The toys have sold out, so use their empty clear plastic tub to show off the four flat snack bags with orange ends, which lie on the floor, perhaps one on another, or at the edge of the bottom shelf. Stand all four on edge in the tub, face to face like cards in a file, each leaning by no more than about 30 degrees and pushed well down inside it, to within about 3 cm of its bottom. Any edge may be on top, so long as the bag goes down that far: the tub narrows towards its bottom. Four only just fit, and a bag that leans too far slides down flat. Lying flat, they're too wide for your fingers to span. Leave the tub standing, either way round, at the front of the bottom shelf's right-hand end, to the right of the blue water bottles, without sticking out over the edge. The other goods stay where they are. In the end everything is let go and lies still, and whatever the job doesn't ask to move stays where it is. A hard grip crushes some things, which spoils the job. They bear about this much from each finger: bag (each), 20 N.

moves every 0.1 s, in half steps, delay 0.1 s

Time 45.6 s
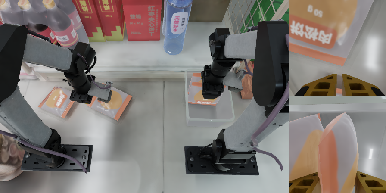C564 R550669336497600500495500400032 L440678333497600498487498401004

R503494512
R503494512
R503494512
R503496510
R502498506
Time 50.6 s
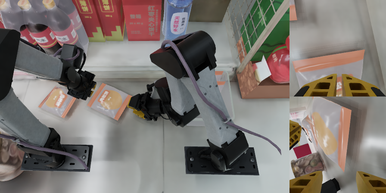C564 R480682326415550516546586477039 L442679344514596526542471586004

L502498504
hold
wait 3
R496500504500502500510 L502508500
R492502507500502502510 L502514500
R485506511498504504505 L504532500
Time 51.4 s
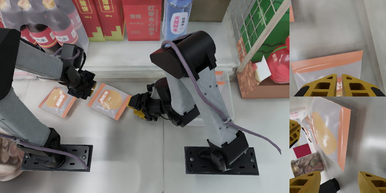C564 R480682326415550516546586477045 L442680345514595526542470586004

R479510517496506504500 L506546496
R483512515494506504500 L505550488
R487508509496506502500 L501546482494500500500
R492506506496506500500 L501538480494500500500
R494506506 L501536476494500500500
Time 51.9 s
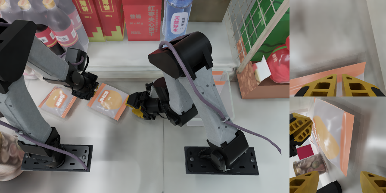C564 R478683327414548517544587477048 L442687348515595528541468585004

R494506508 L499532476494500500500
R494506508 L498530474492500500500
R485506511 L500522472492500500500
R481506513 L500518470492500500500
R473506518 L500516470492500500500
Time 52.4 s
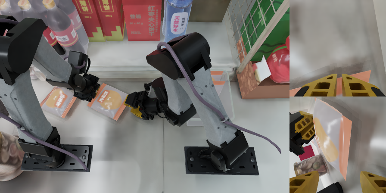C564 R476683328414547517543587476048 L442691349515594529541467585004

R469508518 L500514470492500502500
R465506520 L500514468492500502500
R463508520 L498514468492500502500
R465508520 L498512472492500502500
R467508520 L499508480494500500500
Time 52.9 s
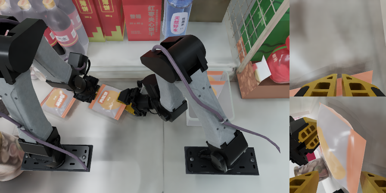C564 R469684332414547517543587476048 L442692347515595528541468586004

R477508515 L500502492
R481504513
R487502509
R492500506
R496500504
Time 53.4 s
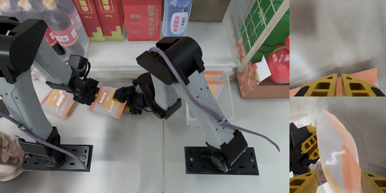C564 R465685334414548517543586475048 L442693345514595526541470586004

R496500504
R496500504
R496500504
R496500504
hold
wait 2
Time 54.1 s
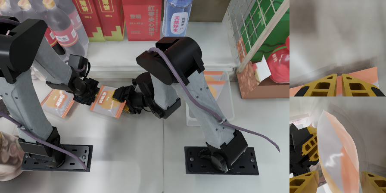C564 R464685334414548517543586475048 L442693345514595526541470586004

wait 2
R500498500500500500495
R500498500500500500495
R500496500500500502494
R498492502502500502494
R498490502500500502494
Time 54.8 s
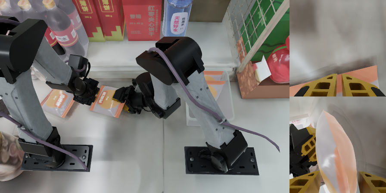C564 R464685334414548517544586474041 L442693345515595526541470586004

R498488502502500502494
R496484504502498502494
R496482504502498502494
R494480504502498502494
R496478504502500502494
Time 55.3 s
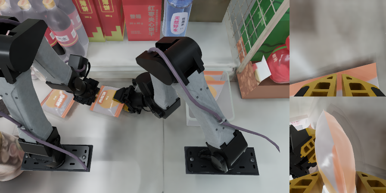C564 R464686335415549518544586474035 L442693345515595526541470586004

R496478504502500502494
R496478504504498502495 L498498502
R496478504504498504507 L496480506
R496478504 L492464507
R496478504 L483432519
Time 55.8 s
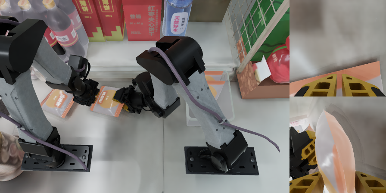C564 R464685335415550517545585473033 L442692343515596523541473587004

R496478504 L476410529508502500500
R498466500 L447418509512502501500
R498458498498498498500 L426434492516504499500
R507450484486496493500 L426466465510506501500
R511444477479496491500 L441490444504510500500
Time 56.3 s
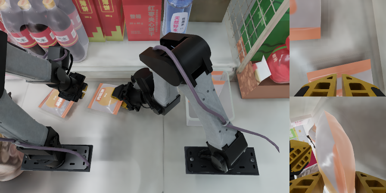C564 R464680335416551517545585472033 L432678341514596525537471588004

R520440467467496490500 L472498466504512500500
R526440464461496490500 L489496487504510500500
R532428472458502493500 L498496502504508500500
R535418486460506496500 L498496502504506500500
R540400508464514500500 L498496502
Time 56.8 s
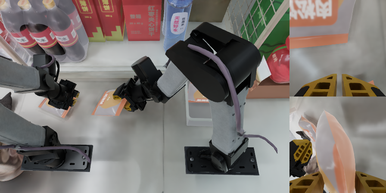C564 R471669327425566501557566452033 L427678334515596525540472587004

R539386522466518502500 L496496502
R548374531472524502500 L498496504
R556370535474528502500
R574370537476536501500
R586372539478540499500
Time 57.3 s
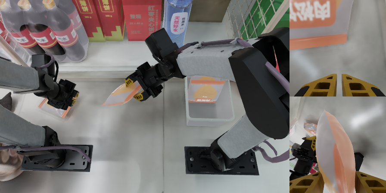C564 R485647328431572495552545428033 L427678335515596526542471586004

R606384535480548493500
R618394531483550487500
R637422520479554475500
R649446515480556467500
R660480500474552458500
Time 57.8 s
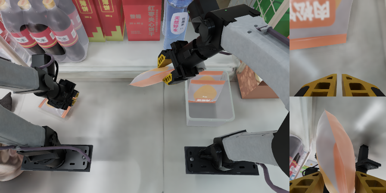C564 R511626330441580503528524407033 L427678335515595526542470586004

R667502486469548452500
R662522468461538450500
R655534457455528449500
R620536463460514460500
R588530473470506470500
